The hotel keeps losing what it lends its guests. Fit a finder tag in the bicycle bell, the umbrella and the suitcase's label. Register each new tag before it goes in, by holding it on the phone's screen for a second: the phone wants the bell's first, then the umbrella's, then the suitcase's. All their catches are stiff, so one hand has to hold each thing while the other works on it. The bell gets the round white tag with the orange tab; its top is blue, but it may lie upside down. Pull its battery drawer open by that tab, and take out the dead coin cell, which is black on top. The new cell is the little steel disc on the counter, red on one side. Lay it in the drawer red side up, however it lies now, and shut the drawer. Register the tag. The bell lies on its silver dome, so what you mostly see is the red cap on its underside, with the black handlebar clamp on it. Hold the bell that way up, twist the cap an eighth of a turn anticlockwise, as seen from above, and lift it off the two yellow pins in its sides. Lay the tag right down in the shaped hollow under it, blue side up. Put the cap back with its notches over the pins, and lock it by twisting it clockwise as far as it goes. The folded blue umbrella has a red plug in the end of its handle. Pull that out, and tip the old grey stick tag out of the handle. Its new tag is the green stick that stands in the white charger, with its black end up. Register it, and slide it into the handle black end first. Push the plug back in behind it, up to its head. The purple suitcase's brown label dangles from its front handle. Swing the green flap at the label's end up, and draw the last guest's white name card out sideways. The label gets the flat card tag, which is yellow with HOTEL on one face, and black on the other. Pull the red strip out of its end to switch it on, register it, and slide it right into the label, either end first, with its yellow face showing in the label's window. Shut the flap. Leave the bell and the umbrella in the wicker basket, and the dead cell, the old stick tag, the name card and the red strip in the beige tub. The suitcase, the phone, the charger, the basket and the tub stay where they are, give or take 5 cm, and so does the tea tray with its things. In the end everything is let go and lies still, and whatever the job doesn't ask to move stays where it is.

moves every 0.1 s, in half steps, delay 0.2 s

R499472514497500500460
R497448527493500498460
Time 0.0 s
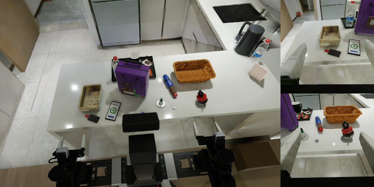C557 R579696333494505600600501506100 L413695315494503600600499506099

R494440562482498498460
R493444593473498497474
R481482619465496497486
R485510632463500495500
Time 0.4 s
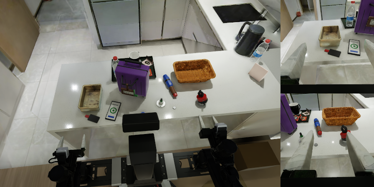C557 R578687341495512599600500505050 L413695315494503600600499506099

R481548604468490494500
R478570574472482493500
R478600553472474490500
R467626546471462489500
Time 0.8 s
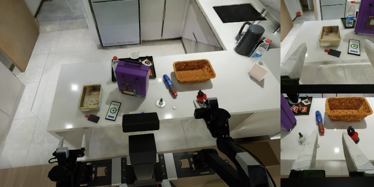C557 R574689363490532594599499511041 L413695315494503600600499506099

R465644542467458487500
R467644544467458487500
R461642543467456490500
R458642543467456490500
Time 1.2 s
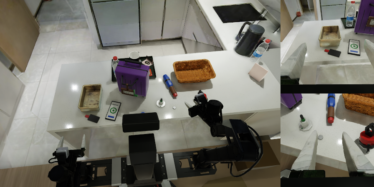C557 R567711373469549581592494539041 L413695315494503600600499506099

R465618539474462492500
R470596533478468493500
R475562523486478496500
R481540517492486497500
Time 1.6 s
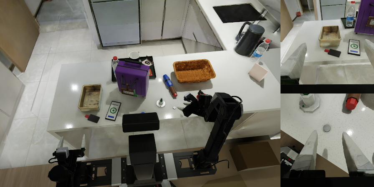C557 R561737380454566559577497563041 L413695315494503600600499506099

R487522506496490498500
R490512504497492500500
R493506501
R494504500
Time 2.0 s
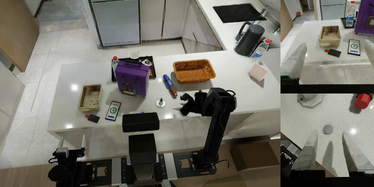C557 R559743383450570552572499570041 L413695315494503600600499506099

R494502500
R496502498
R496502498
R496502498
R496502498
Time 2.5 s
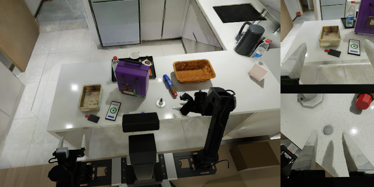C557 R558744384450570551571500570041 L413695315494503600600499506099

R496500498
hold
hold
hold
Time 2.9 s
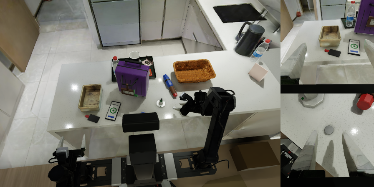C557 R558744384449570550570500571041 L413695315494503600600499506099

hold
R493524504
R485548511499502499500
R484554512
R485544508
R494526508
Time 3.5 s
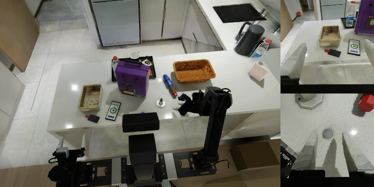C557 R556749386450570551570499571041 L413695315494503600600499506099

R495514507
R500506506
R501500504
hold
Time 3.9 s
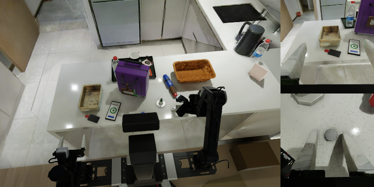C557 R554754386450571549570500571041 L413695315494503600600499506099

hold
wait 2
R501500501501502501460
R501500501501502501460
R501502499500500500475
